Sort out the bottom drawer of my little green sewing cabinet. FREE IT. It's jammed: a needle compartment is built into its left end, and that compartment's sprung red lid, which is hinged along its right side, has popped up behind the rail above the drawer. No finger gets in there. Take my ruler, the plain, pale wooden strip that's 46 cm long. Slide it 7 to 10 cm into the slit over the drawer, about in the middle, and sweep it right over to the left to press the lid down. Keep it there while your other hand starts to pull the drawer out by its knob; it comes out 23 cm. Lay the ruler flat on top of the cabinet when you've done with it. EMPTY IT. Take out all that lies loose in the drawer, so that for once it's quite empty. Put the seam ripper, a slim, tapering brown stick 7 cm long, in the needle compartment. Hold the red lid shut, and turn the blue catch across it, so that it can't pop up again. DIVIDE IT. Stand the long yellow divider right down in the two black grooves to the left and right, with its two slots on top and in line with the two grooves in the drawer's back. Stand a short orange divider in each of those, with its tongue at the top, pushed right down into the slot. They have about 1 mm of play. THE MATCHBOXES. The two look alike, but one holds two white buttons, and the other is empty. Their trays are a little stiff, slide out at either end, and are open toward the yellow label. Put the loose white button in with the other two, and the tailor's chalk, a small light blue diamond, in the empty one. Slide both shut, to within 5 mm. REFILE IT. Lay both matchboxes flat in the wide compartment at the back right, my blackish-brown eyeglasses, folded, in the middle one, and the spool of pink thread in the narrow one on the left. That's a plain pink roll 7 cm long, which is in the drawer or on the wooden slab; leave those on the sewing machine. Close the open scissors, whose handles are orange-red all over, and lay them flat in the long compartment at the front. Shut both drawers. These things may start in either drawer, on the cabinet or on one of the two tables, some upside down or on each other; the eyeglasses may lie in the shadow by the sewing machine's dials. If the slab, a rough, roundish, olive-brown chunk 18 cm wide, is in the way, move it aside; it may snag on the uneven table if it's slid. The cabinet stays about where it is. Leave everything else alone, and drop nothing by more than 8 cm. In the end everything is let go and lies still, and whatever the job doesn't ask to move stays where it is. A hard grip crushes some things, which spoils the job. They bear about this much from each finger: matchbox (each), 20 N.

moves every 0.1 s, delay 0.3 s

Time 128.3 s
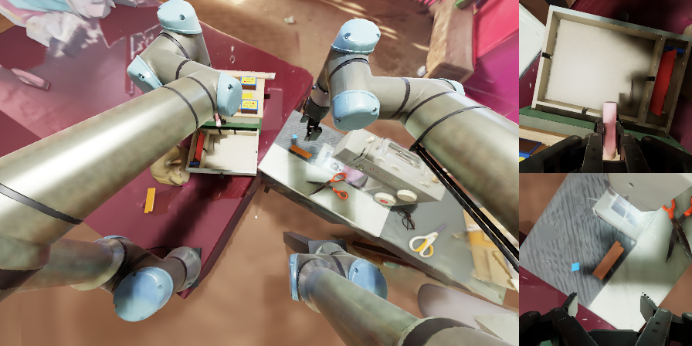C573 R546624334500600500506500400079 L455626356500600500401500487017

L457495558500508500490
L457495558500507500490
L460498554500506500490
L462500550500506500490
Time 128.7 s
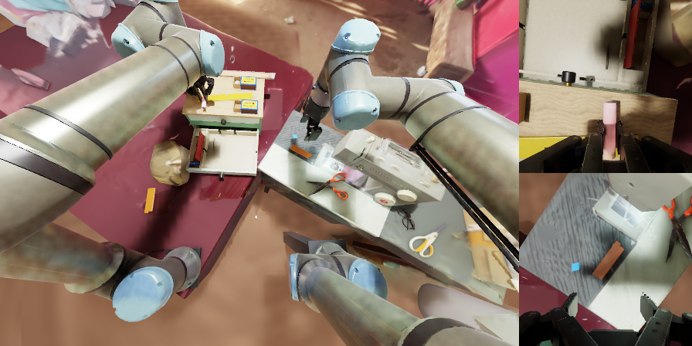C573 R546624334500600500506500400079 L441625375500600499400500496017

L475508533500504500490
L485514519
L496517505
L497514503
